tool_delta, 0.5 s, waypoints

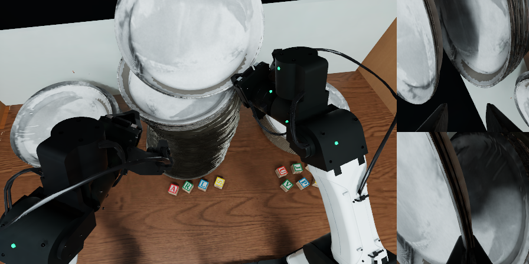R 73 423 351, -46 43 77, 46 86 -21, 4. L -138 412 241, 14 45 88, -36 85 -38, 32. Camera 912, -2 89 46, 100 2 0

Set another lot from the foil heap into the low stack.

R635582417482521529496 L395669522459470452505
